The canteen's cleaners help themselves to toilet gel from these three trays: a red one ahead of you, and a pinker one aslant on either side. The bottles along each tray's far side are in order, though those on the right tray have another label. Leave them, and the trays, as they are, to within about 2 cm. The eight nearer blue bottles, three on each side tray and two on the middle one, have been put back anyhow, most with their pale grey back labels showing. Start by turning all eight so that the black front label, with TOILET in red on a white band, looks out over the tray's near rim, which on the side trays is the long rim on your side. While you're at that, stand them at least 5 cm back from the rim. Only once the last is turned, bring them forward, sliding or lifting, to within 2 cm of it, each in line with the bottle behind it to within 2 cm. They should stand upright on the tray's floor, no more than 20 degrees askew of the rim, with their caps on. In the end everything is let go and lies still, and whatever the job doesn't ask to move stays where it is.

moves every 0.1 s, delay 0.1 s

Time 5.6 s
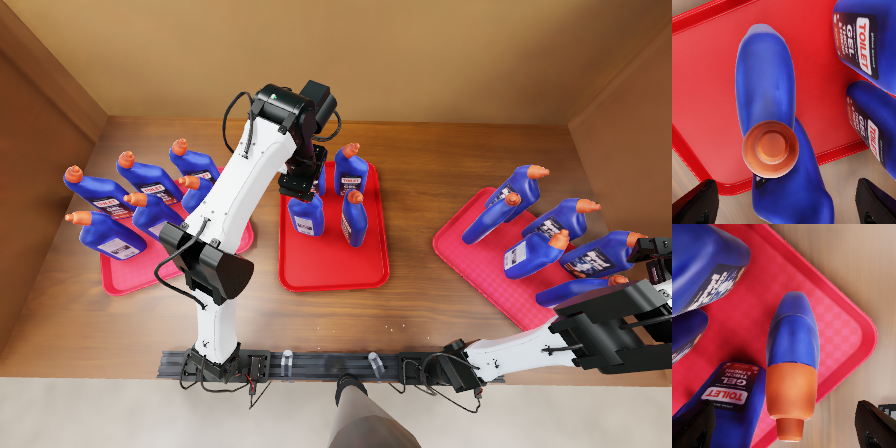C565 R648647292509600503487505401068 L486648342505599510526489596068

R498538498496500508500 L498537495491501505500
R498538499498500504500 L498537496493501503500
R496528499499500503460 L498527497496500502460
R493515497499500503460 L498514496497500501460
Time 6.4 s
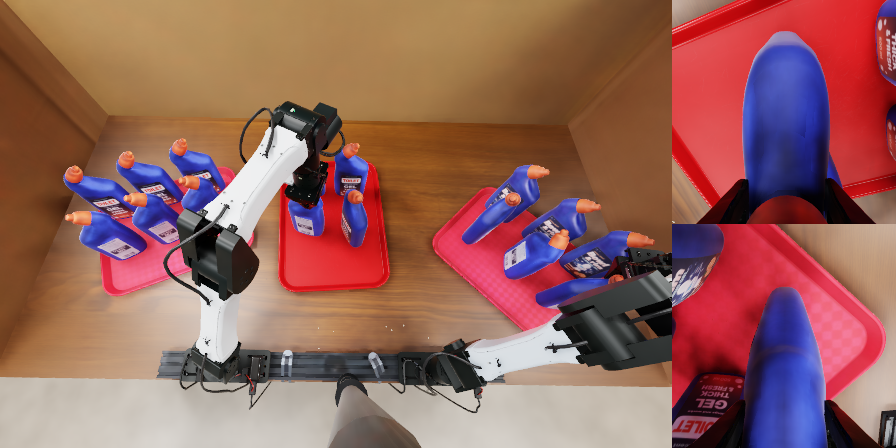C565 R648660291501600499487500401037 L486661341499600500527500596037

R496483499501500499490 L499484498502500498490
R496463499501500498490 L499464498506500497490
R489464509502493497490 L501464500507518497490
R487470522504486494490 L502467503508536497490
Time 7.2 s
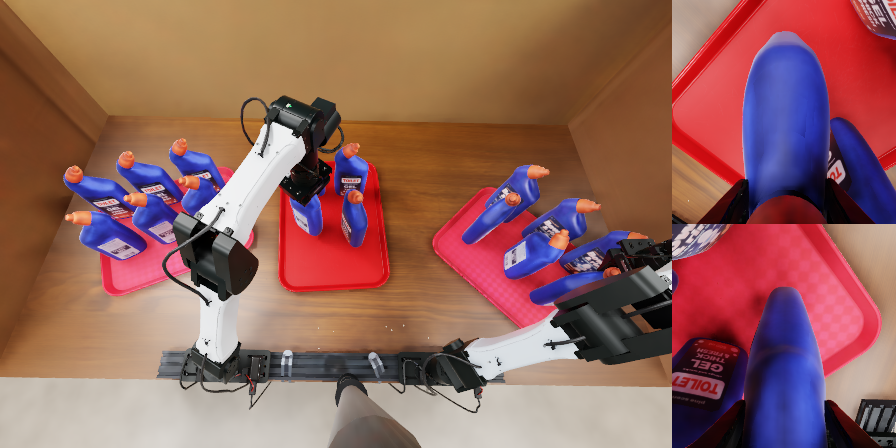C565 R643656294498600497510498401037 L485657340500600501570499571037

R499480503504428495490 L502481504507584500490
R499480503504424495490 L502481503507585500490
R499480503504422495490 L502481503507586501490
R499480503504421495490 L502481503507586501490
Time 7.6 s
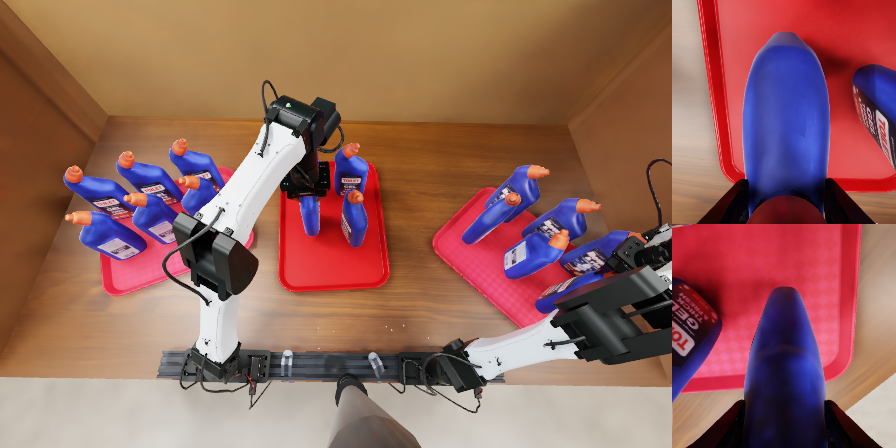C565 R642656294498600498568500427037 L485657340500600501600500500037

R498480503504420495490 L502481503507586501490
R498480503504420495490 L502481503507586501490
R498480503504420495490 L502481503507580500490
R498480503504420495490 L502481503507574500490
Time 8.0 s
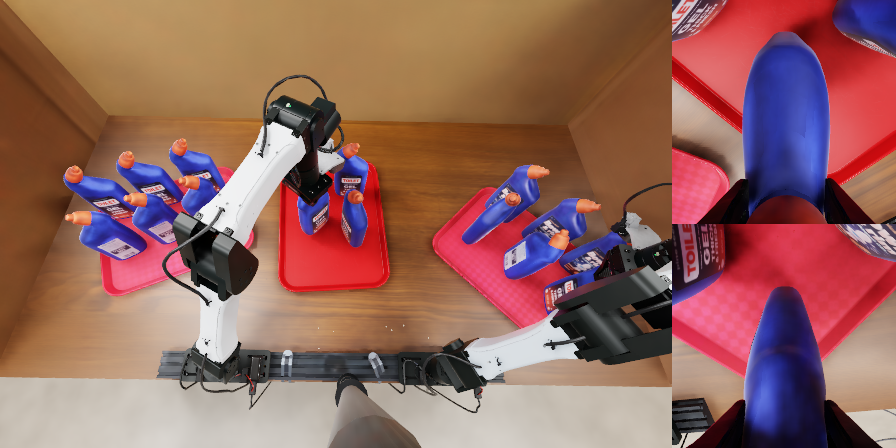C565 R642656294497600499600503492037 L484657340500600501569500427037

R498480503504428495490 L495481502505560500490
R498480503504437494490 L488481500504548500490
R499484503504457494490 L491486500503531499490
R498489502504474494490 L493490501502518499490
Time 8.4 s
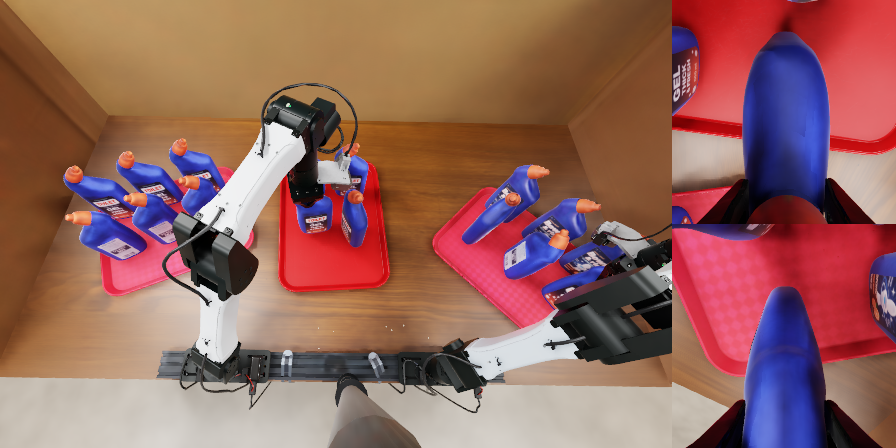C565 R643657293496600500584503555037 L483657340499600500518500402037

R497491502503486495490 L495493500502509498490
R496491501503492495490 L497495501503505497490
R497490502504494495490 L497496501503503497490
R498490503504496495490 L498493502504502496490
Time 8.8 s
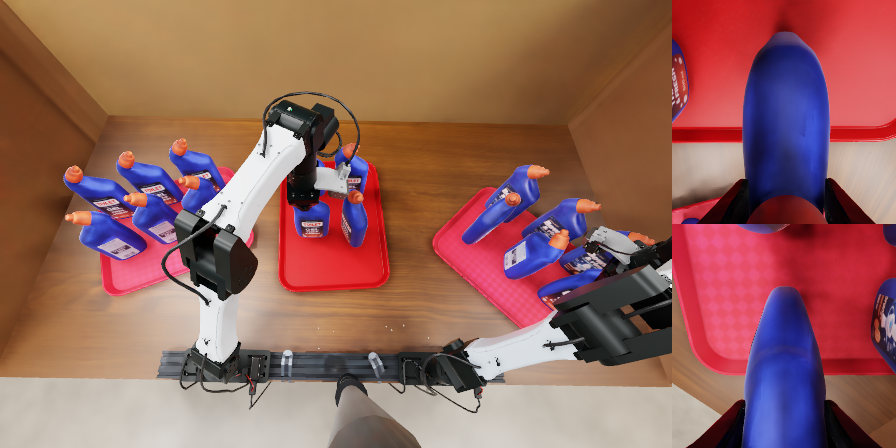C565 R642660293496600500575503566037 L482660339497600497507498400037

R499495503503496496490 L498495502503501497490
R500499503502497498490 L499499502501500498490
R500498503501497498518 L499499503501500498518
R501498504501497499518 L499499503501500498518
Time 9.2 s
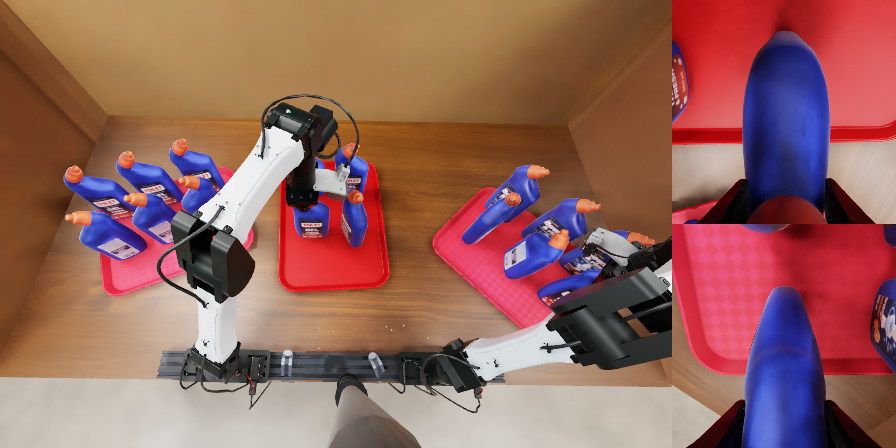C565 R642660293498600500574502567037 L481661339497600498506498400037

R501498504501497499516 L499499503501500498516
R499497503501497499500 L499496501
R499497503501497499500 L499496502
R498497503 L499496502
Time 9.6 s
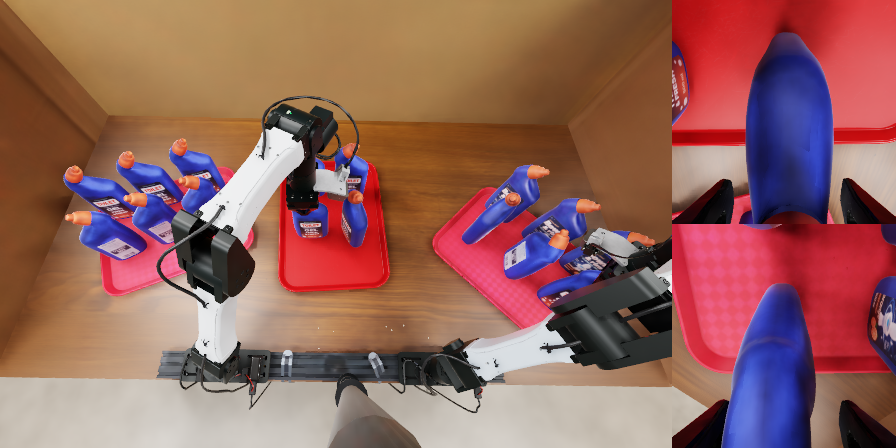C565 R642660293499600500574501567053 L481661339498600498506499400053

R498481503501498499518 L499479502504500497518
R498464503502498499518 L500462502506500495518
R503447505506503491509 L487445505513498493509
R507445507510508485500 L473437507517496491500
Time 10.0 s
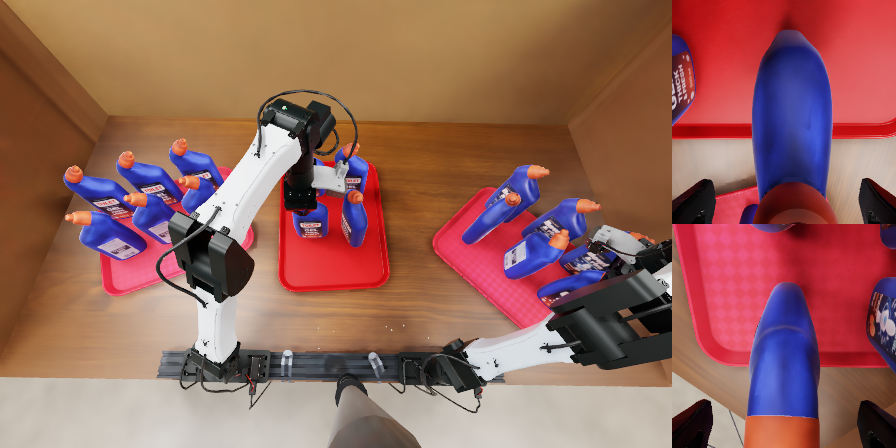C565 R642653293500600501573499568071 L480657340499600501507501400071

R502464505509520490500 L462452505514494494500
R498474502508531495500 L461466504510494496500
R498484502507539499500 L463484502505495498500
R499490503507543501500 L463495502502495499500
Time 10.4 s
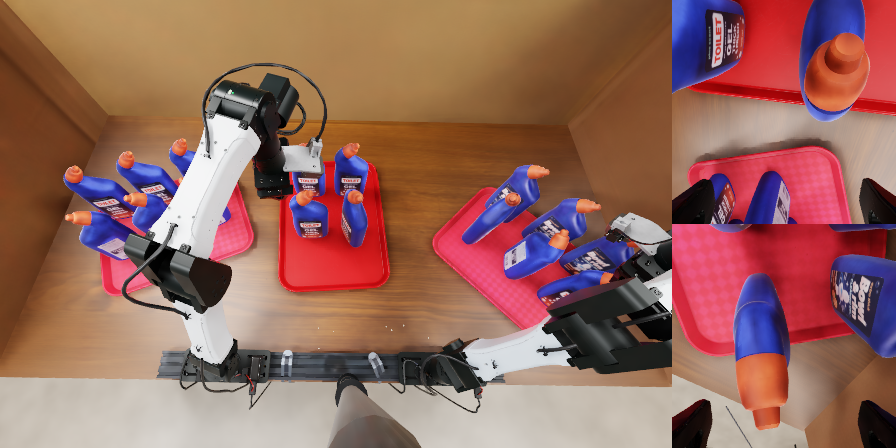C565 R643644293510599506583488554071 L468644343504599514516513402071

R493491508507537501500 L463497502502495500500
R486492513506530500500 L463494501503495499500
R480492517506524500500 L464492501504495499500
R476493517505521501500 L463491501504495500500
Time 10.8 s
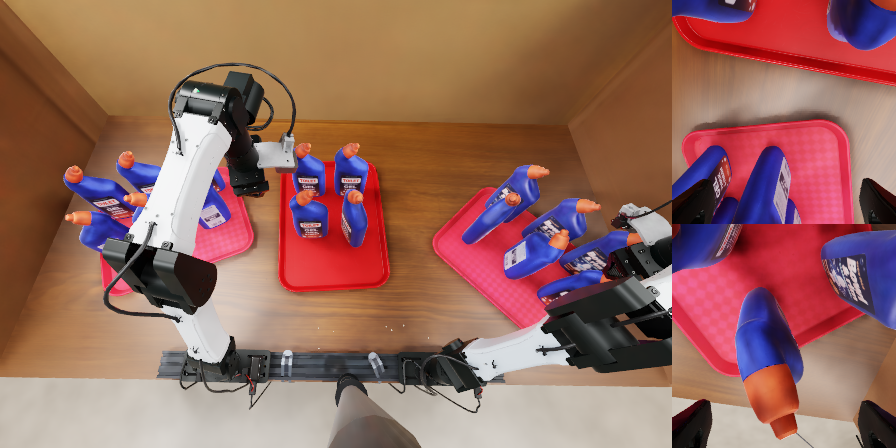C565 R641644296510599507596488524071 L454645345502599515524514404071

R478494516505520500500 L464492501504495500500
R479496516505520501500 L464493502503495500500
R479496516505520501500 L463493502503495500500
R479495516505519501500 L463493502504495500500
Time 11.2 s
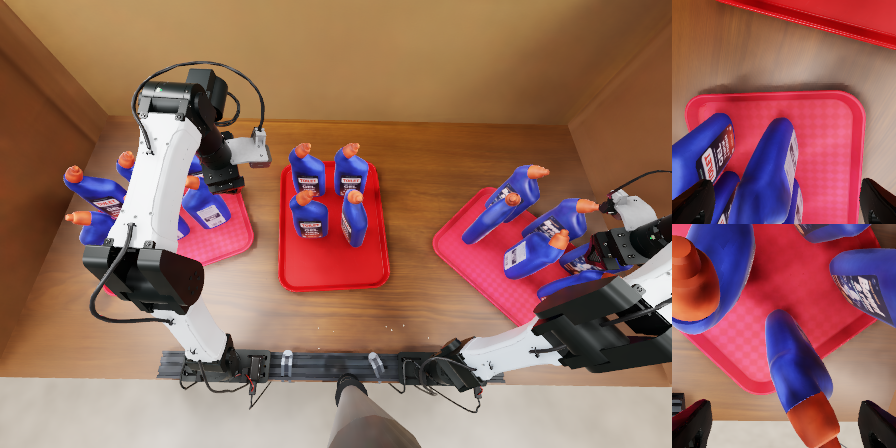C565 R634643301511599508599489508071 L441644346500599517532516407071

R479495516506519501500 L463493504504495500500
R480495515506519501500 L466494503503495500500
R485495510505515501500 L478494503503498500500
R482483513506515500500 L472482506504498501500
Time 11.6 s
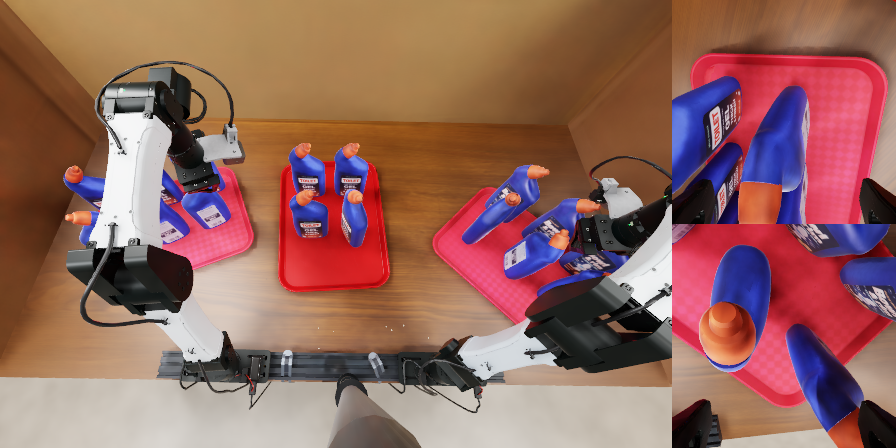C565 R628643307511599509599490492071 L428644347497598518539518410071

R477472518508515500500 L461470510506497502500
R481473516507512499500 L468475509505497501500
R491479510507510498500 L484489506503499501500
R498488503504507499500 L500499503
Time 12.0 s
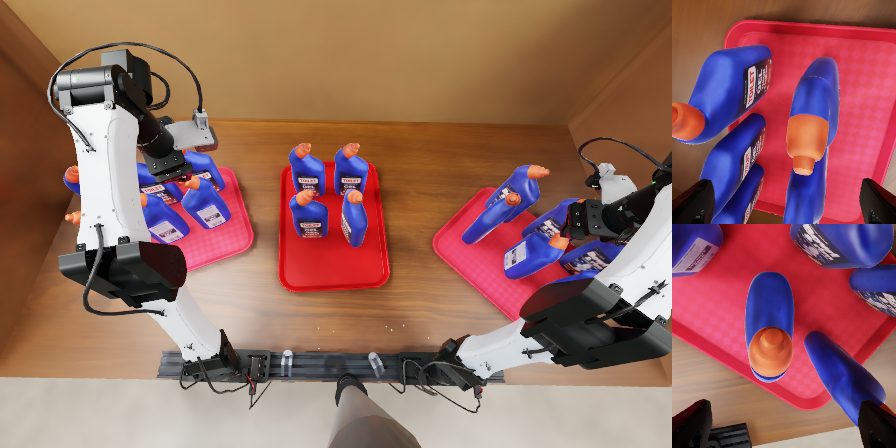C565 R622639311512599512598490482072 L416636349494597524544524413071

R498490502503505499500 L503501502
R498490502503503499500 L503501501
R499491502503502499500 L503501501
R499493502503501499500 L503501502
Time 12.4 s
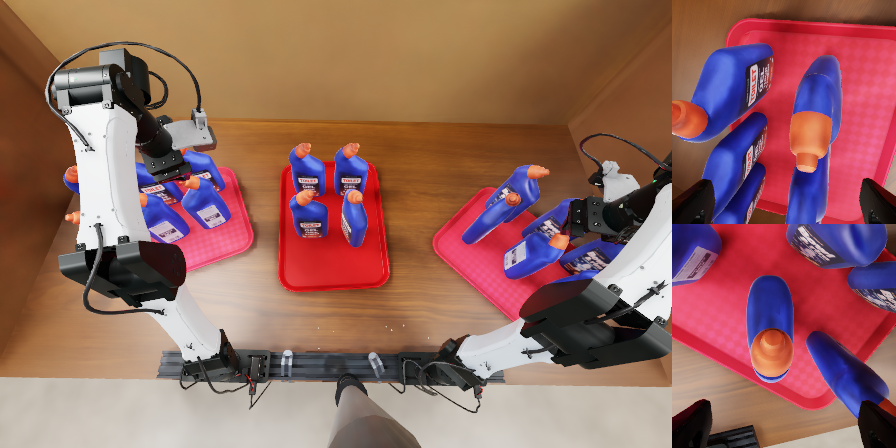C565 R622638311513598512597490478072 L416636349494597524543524413071

R498495501 L503500502
R498496501 L502499501
R498497501
R499498501
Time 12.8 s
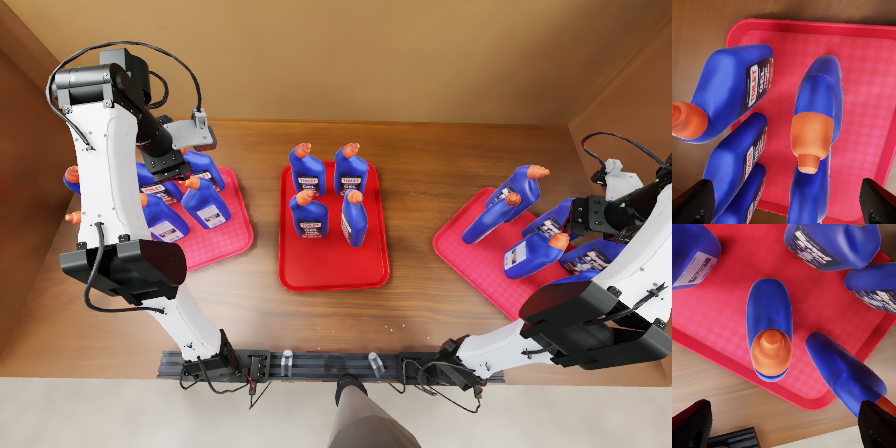C565 R622636312514598514597490477072 L416637350494597524543524413071

hold
hold
hold
hold
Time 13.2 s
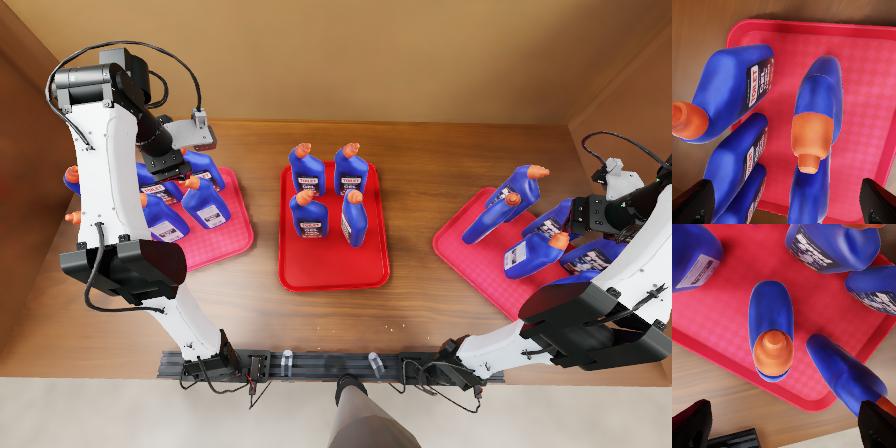C565 R622636312514598514597490477072 L416636350494597524543524413071

R500515500497500503500 L500515499495500498496
R499530500494500506500 L501530499489499497500
R498539500492500507500 L501538498487499496500
R498547499489500509494 L501546496484498496500
R498551500488500510494 L501546495483498496500
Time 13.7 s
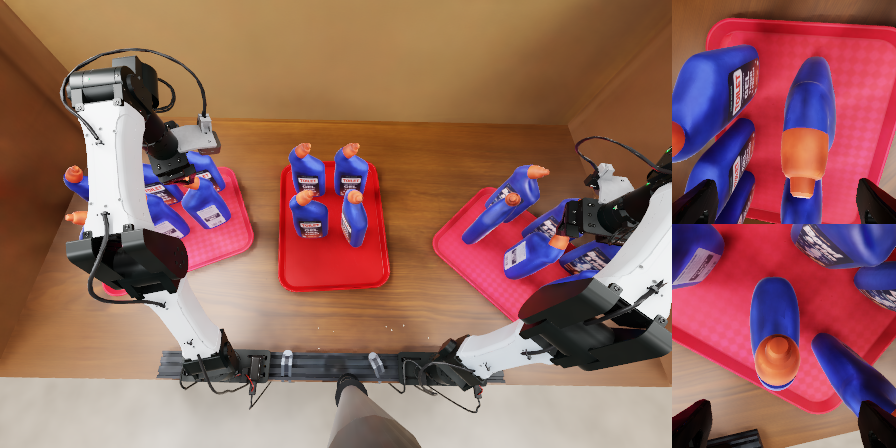C565 R621641312510599512597492477070 L416644350497599515543515411068

R499549500489501510500 L501539495485498496500
R499551499491501508500 L500539495490498497500
R499551498493501506500 L501539494493498498500
R498539497494500505460 L501526496497498499460
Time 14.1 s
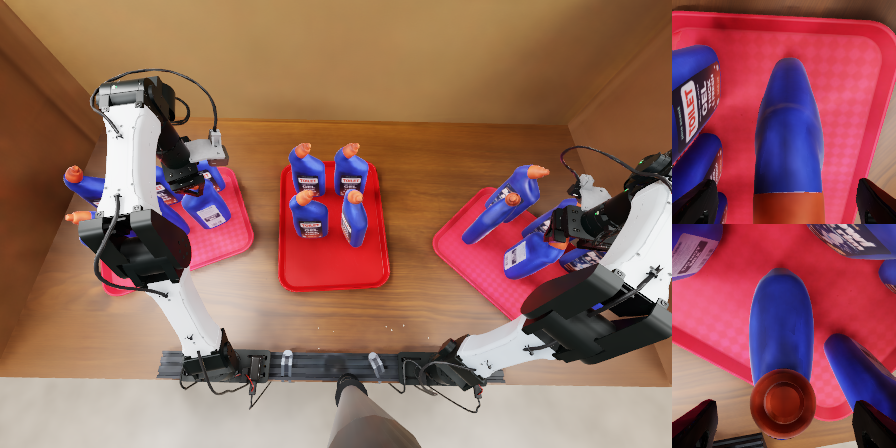C565 R622653313505600506597497478066 L417657349500600501543501410068

R497525496495500504460 L501510495499498500460
R498517497496500503460 L500500497501498500460
R498516497496500503466 L500499497501498500461
R498516497496500503467 L500499497501498500462
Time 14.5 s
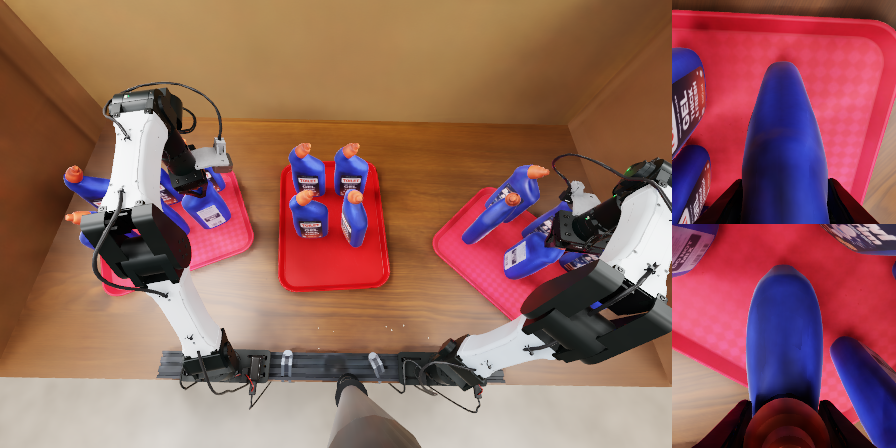C565 R621657312503600504597498478034 L417662349501600498543498410039

R499516497496500503467 L500499497501498501462
R498496497497500502490 L500479498504498501490
R499476497498500501490 L500459499507499502490
R501476500500510500490 L499459501507485502490
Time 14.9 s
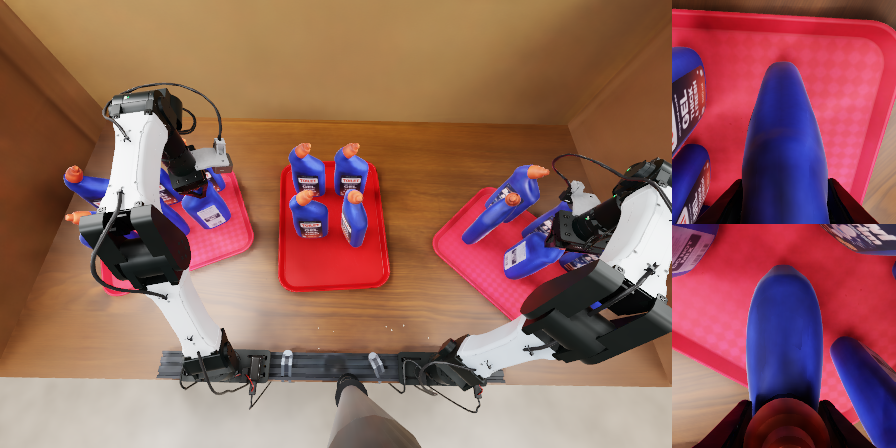C565 R621657312502600503597499478033 L417661348501600498544498410038

R504478504503520497490 L498467506509471502490
R507483507505535495490 L497480506507451501490
R506486505504545496490 L498484503505436499490
R505487505504552497490 L498484503505426499490
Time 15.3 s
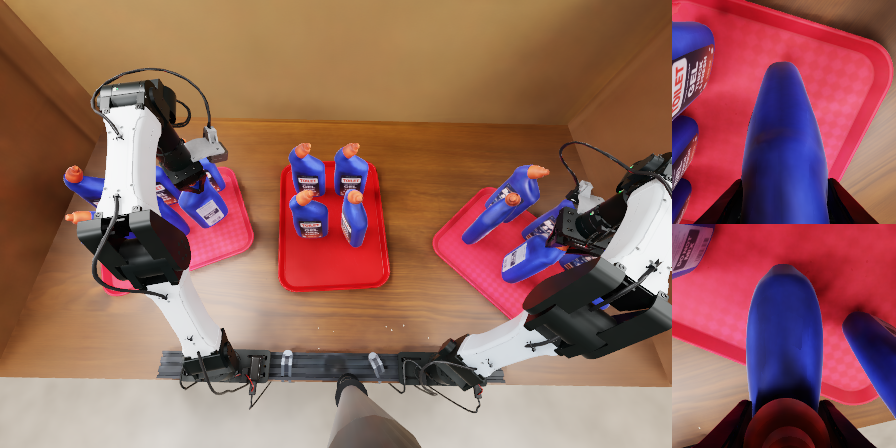C565 R620655311499600499591500458033 L417656348500600501569500427038

R505487505504556497490 L498484504505421499490
R505487505504558497490 L497485503505418499490
R505487505504559497490 L497485503505417498490
R506487505504559497490 L497486503505417498490
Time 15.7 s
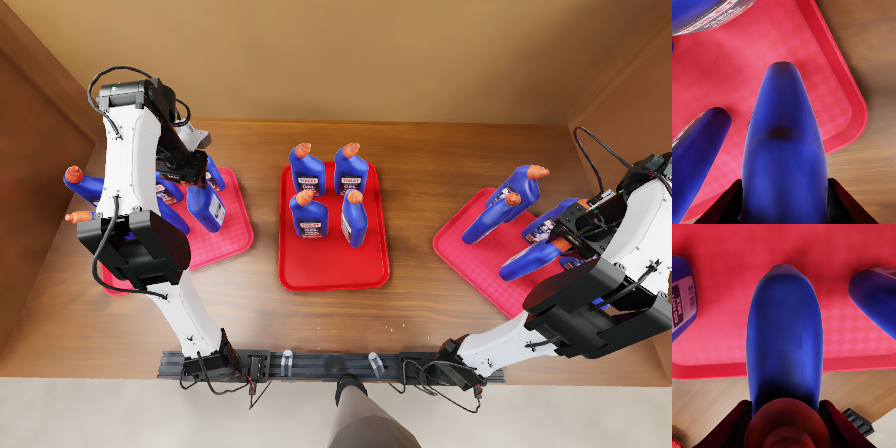C565 R620655311499600499558499418033 L418656348500600501600500494038

R506487505504559497490 L498486503505417498490
R506487505504559497490 L498486503505416498490
R506487505504560497490 L498486502504416498490
R506487504503560496490 L497486502504416498490
